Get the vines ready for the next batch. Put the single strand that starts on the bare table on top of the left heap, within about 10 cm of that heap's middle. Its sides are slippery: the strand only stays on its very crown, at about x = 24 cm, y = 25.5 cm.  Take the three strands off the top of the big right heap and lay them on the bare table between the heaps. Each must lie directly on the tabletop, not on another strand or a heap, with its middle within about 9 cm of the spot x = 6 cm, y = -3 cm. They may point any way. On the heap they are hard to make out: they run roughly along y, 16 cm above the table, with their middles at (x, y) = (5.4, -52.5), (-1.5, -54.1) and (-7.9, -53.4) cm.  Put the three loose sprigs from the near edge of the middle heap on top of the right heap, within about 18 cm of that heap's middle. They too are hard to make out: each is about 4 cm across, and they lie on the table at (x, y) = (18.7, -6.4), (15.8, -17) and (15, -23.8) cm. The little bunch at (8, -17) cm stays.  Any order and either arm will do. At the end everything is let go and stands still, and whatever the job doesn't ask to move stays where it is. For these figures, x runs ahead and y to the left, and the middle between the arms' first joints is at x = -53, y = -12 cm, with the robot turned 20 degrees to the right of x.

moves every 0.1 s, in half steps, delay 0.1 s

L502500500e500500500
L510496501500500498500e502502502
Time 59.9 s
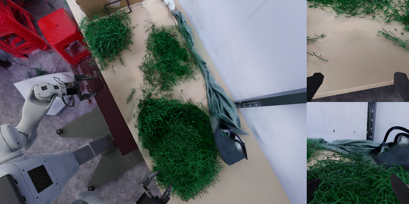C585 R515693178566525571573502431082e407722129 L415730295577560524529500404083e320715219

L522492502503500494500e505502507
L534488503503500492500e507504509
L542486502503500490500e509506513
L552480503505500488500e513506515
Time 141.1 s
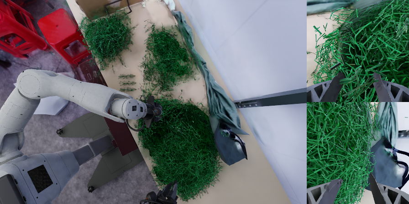C585 R524694172554566553557426535036e437650076 L512703250560580495490500400038e398640278

L517496427498506500490
L517498431500506500490e529488469
L517502429500506500490e529488467
L517502431500506500490
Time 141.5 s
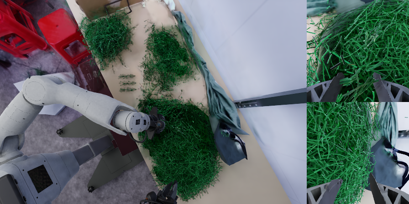C585 R524694172554566553557426535036e437650076 L516703236559580492486500401038e404640272

L515504433
L516518437500504500490
L516530437500506500490
L512532445
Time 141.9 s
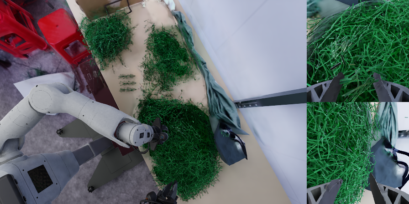C585 R524694172554566553557426535036e437650076 L519705223559580490482500402038e409640266

L507522467498504500490
L504526484
L505530494
L503534490
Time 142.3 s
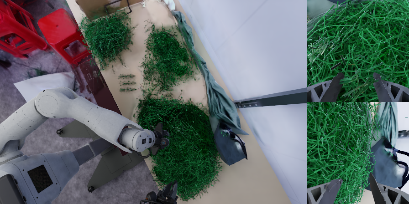C585 R524694172554566553557426535036e437650076 L520711218559580488481500402038e412643263

L503526490
L501522492
L503518494
L502514496
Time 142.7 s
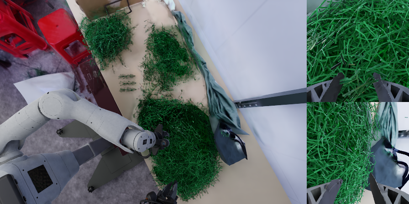C585 R524694172554566553557426535036e437650076 L520715217559580488481500402038e413646261

L500512496
L502512496
L502512496
L503512494
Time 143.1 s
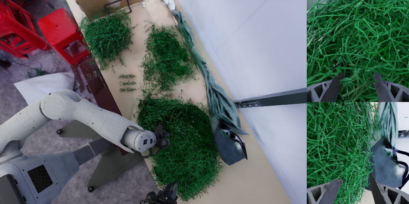C585 R524694172554566553557426535036e437650076 L521717217559580488481500402038e413647261

L500508496
L500504498
hold
hold
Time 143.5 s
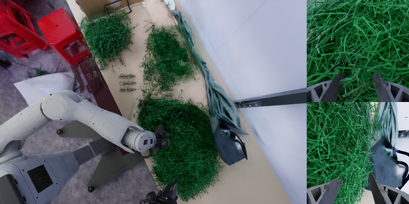C585 R524694172554566553557426535036e437650076 L521718216559580488481500402038e413647261

hold
L500500498500500500529
L500500498500500500529
L500500500500500500523
L500498500500500500505
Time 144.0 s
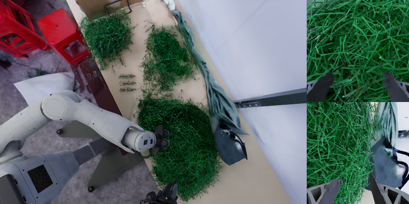C585 R524694172554566553557426535036e437650076 L521718216559580488481500402062e413647261

hold
hold
L486478503
L469456507
L457434528
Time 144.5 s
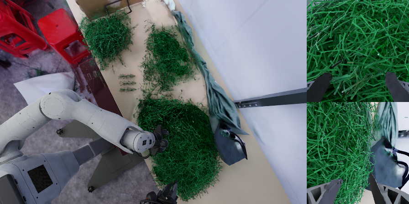C585 R524694172554566553557426535036e437650076 L517714216558580488481499402065e411645264

L449426545500498498500
L467450565500494498500
L485478571500494498500
L489494571500494500500
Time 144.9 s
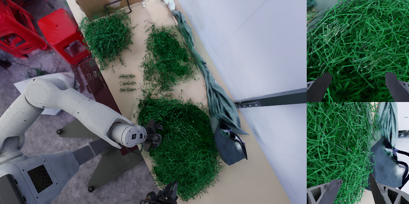C585 R524694172554566553557426535036e437650076 L510705228559580490483499401065e403640273

L491498571502494500500
L493500574502494500500
L493502574500494500500
L494504576500492500500
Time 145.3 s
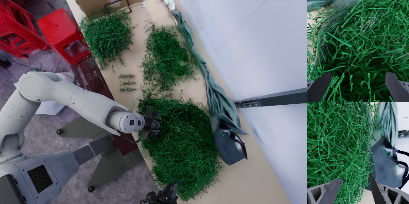C585 R524694172554566553557426535036e437650076 L509705242559580492487500401065e398639278

L494506578500492500500
L495506574500494500500
L493512574500492500500
L491520573500492500500
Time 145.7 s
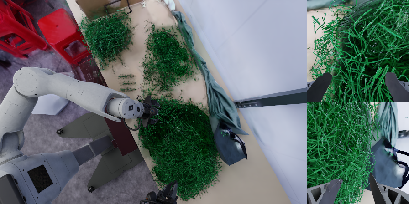C585 R524694172554566553557426535036e437650076 L508706257560580495492500400065e393640282

L489524571500492500500
L489530569500492500500
L487536565500492500500
L486540563500492502500
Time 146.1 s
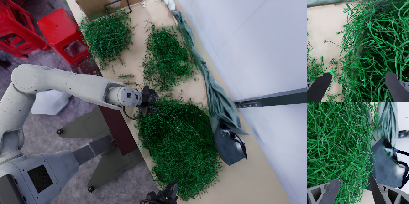C585 R524694172554566553557426535036e437650076 L506712270561579498497500400065e389643285

L484546557500492502500
L485550553500492500500
L483556551500494502500
L481560546500492502500
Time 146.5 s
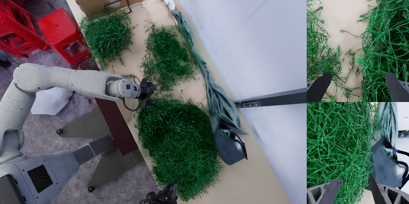C585 R524694172554566553557426535036e437650076 L503721281560580501502500400065e387647286

L482562540500492500500
L481560534500494502500
L486540523
L490532515500496500500
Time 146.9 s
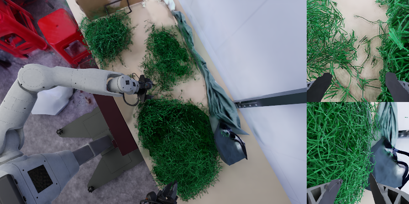C585 R524694172554566553557426535036e437650076 L501731287560580504506500400065e386651287

L493532513
L488536515
L491528511500498502500
L493522509
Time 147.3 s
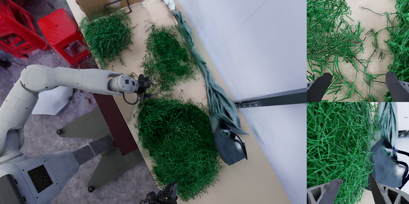C585 R524694172554566553557426535036e437650076 L499737290560580505508500400065e386654287

L495518508500498500500e496518502
L496514504e494516501
L496512504
L495510506
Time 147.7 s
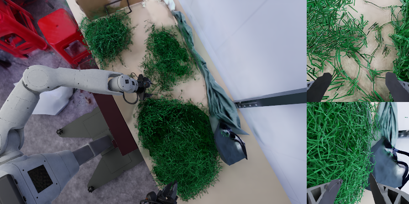C585 R524694172554566553557426535036e437650076 L498740291560580505508500400065e386656287

L497508506500498500500
L497510506
L497508506
L498504502
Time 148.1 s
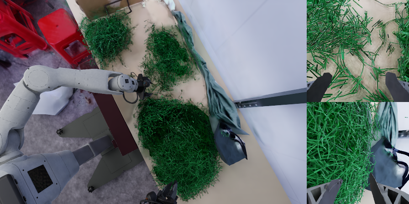C585 R524694172554566553557426535036e437650076 L498742292560580506509500400065e386657287

L500502500
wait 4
L514522499
L528540501
L518536498
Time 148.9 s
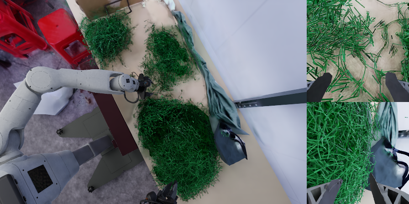C585 R524694172554566553557426535036e437650076 L500744293560580506509500400065e388659286

L516530498
L520528502
L518528500
L514524499
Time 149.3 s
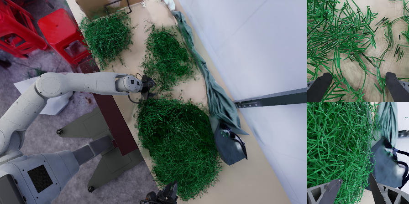C585 R524694172554566553557426535036e437650076 L504751293560580506509500400065e394663281

L512518499
L510514499
L508512501
L506510501
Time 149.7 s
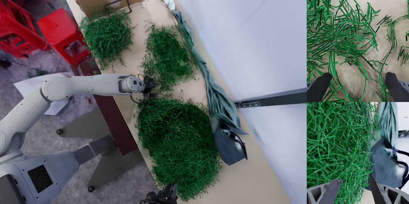C585 R524694172554566553557426535036e437650076 L506754293560580506509500400065e397666278

L506510501
L506508501
L506508501
L504508498
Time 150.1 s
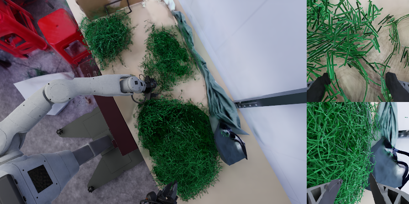C585 R524694172554566553557426535036e437650076 L508756293560580506509500400065e398667276

L502504498
hold
hold
hold
L500498502500498500460
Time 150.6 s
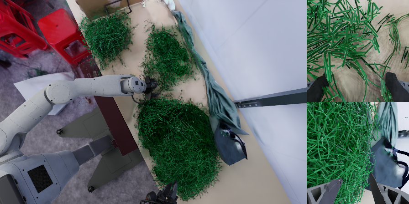C585 R524694172554566553557426535036e437650076 L508757293560580506509500400065e399668275

L500498502500498500460
L500498500500498500460
L500498500500500500463
L500498500498500500463
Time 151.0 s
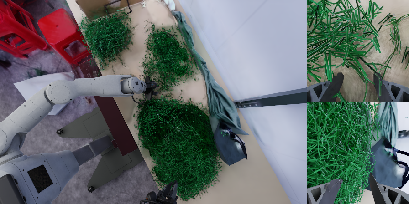C585 R524694172554566553557426535036e437650076 L508757293560580506510500400039e399668275

L500498502500500500463
hold
hold
hold
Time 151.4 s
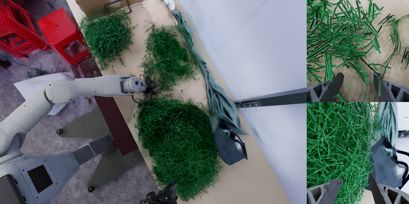C585 R524694172554566553557426535036e437650076 L508756293560580506510500400039e399667276

hold
L500474498
L498448496500502500490
L501412494498504498490
L497394492500506498490
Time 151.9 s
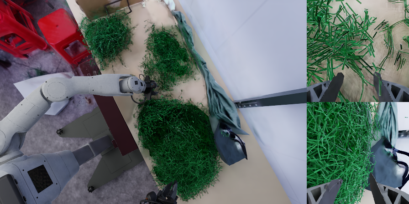C585 R524694172554566553557426535036e437650076 L507750292559581505508500400038e397663278

L501384488500508496490
L502386482500508496490
L505390474500506498490
L505392466500508498490e483462510
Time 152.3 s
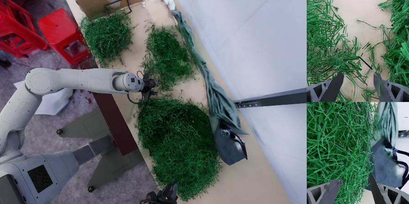C585 R524694172554566553557426535036e437650076 L506726288559580502503500400038e391651284

L511398451500508498490e489468505
L514408443498508498490
L517430433498508498490
L516450435500506498490
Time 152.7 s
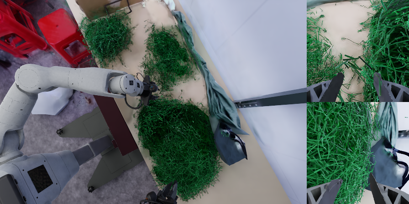C585 R524694172554566553557426535036e437650076 L508710279560580499498500400038e390645284

L515466431500508498490
L517476431500508498490
L517488427500506500490e526480478
L517492425e529480475
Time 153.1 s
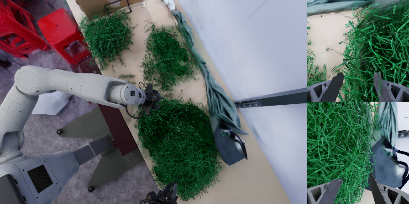C585 R524694172554566553557426535036e437650076 L511703264560580496494499400038e394642281

L519496428502506500490
L519500426500508500490
L519504426500506500490
L519516432
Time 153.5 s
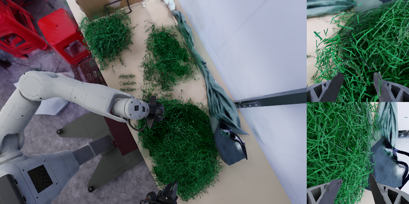C585 R524694172554566553557426535036e437650076 L515703250560580495490501400038e400641276

L517530433498504500490
L514534439498506502490
L508522463e520502478
L506526480
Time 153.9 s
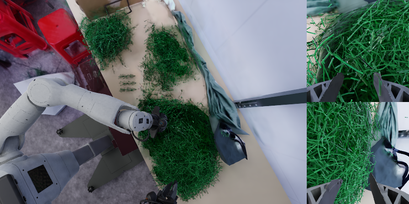C585 R524694172554566553557426535036e437650076 L518708238560580492488499401038e405643272

L505532490
L503534488
L501530490
L503524492
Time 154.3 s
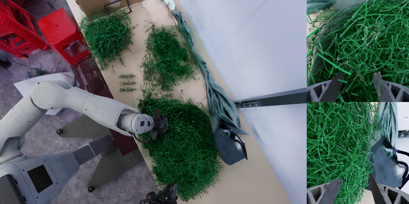C585 R524694172554566553557426535036e437650076 L519712237560580492488500401038e406644270

L501522494
L501518494
L501514494
L501514494
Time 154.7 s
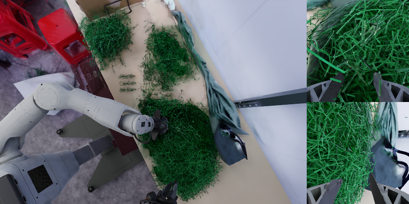C585 R524694172554566553557426535036e437650076 L519716236560580492488500401038e407646269

L500514496
L500514496
L502510496
L500508496
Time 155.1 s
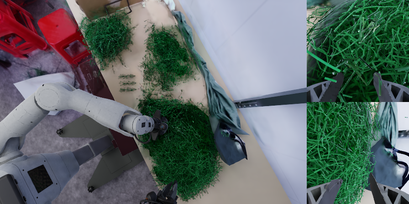C585 R524694172554566553557426535036e437650076 L519718236560580492488500401038e408647269

L500504498
hold
L500504498
hold
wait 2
